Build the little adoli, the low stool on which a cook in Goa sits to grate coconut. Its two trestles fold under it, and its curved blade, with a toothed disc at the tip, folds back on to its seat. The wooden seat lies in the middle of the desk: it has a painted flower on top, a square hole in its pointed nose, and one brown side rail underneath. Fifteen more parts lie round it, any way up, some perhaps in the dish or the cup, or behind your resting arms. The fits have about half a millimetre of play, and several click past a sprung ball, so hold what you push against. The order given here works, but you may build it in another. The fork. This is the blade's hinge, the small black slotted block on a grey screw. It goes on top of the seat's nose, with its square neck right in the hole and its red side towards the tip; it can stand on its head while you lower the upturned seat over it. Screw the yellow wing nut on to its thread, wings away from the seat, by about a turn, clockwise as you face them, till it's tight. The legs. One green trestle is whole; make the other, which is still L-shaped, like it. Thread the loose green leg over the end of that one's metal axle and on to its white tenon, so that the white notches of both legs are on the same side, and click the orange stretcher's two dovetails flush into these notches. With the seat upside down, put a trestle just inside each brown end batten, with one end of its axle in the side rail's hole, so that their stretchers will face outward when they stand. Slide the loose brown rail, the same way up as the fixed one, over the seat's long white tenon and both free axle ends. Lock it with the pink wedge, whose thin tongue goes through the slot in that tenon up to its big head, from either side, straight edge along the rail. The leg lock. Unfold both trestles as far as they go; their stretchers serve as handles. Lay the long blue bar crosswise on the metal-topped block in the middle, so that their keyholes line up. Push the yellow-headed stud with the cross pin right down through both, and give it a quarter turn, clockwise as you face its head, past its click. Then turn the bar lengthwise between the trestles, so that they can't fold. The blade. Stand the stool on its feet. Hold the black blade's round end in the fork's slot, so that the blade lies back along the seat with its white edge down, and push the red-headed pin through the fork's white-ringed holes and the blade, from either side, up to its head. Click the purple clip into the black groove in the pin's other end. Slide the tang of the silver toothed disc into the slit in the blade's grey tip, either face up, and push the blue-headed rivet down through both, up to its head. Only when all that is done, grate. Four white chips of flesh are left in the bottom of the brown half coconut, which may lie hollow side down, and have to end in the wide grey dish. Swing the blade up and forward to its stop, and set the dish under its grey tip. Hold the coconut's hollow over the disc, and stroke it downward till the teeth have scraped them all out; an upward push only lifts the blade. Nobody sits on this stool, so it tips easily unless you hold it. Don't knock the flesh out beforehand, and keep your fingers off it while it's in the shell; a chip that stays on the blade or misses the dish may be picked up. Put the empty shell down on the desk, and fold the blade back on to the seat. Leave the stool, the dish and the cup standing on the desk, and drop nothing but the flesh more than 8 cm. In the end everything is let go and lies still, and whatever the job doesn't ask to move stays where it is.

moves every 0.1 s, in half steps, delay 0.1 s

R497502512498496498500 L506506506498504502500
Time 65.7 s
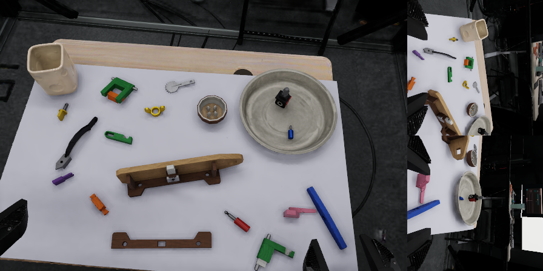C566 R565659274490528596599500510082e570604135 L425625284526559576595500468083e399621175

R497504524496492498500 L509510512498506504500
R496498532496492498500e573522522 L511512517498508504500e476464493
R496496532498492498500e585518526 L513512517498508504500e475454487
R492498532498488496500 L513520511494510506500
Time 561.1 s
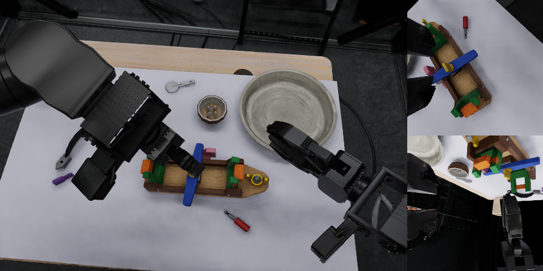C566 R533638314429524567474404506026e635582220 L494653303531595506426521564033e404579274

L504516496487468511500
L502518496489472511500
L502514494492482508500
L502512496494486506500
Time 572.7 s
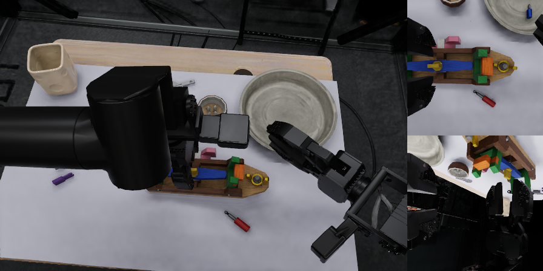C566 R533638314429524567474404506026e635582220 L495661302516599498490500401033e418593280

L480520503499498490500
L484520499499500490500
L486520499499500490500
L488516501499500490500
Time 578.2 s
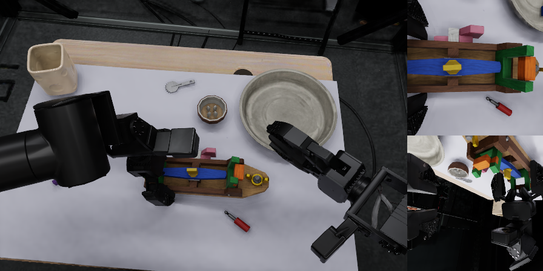C566 R533638314429524567474404506026e635582220 L489681303538592496491499400083e398601265

L500500500502500500460
L498500500500500500460
L498500500500500500460
L498500500500500500460
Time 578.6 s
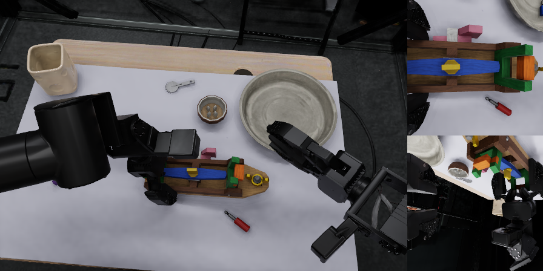C566 R533638314429524567474404506026e636582220 L489681303538592496490500400076e398601265

L498500500500500500460
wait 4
R501494490 L498494500496498500490
R499488480 L500488498494498500490
R495486474 L502482500494498498490
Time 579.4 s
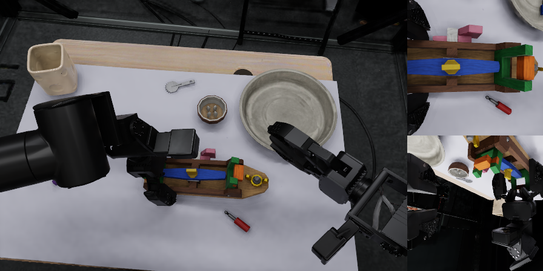C566 R533637312430524567474404506026e636583218 L488681302538592494491497400076e398600265

R495486472 L508476504496498496490
R497486472 L508474506498498496490
R495484472 L506474506496496498490
R495484472 L506476504
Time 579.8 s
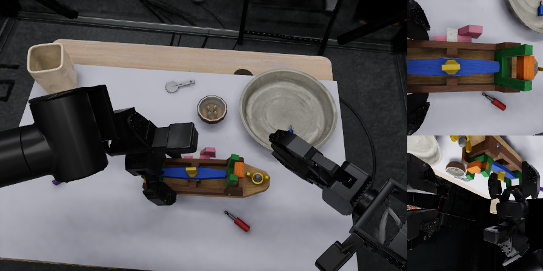C566 R533635307430524567474404507026e637583212 L489678301540591491492494400076e398600265

R495488478 L508478506498498498490
R497488478 L510482502494498496490
R497488474 L510486502492498496490
R495486472 L510486502492498496490
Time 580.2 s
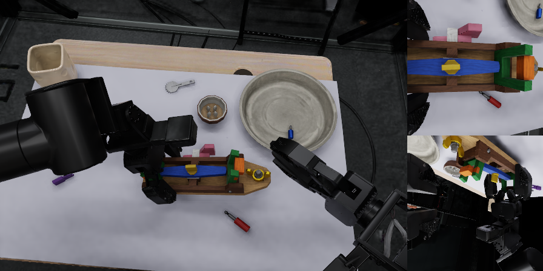C566 R532632303430524567474404506026e637584206 L489676301541591488494489401076e399599266

R495486474 L512486501492496494490
R495486474 L512484503494496494490
R497486472 L510486501492496496490
R497486472 L510486501492498496490
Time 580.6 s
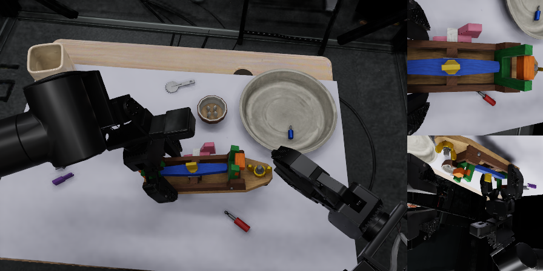C566 R532629297430524567474404506026e636585199 L490674300543589484497483401076e399599266

R497488478 L510488501494498496490
R497494488 L516482497484494491490
R498498496 L520474491471490489490
L514480499480492491490
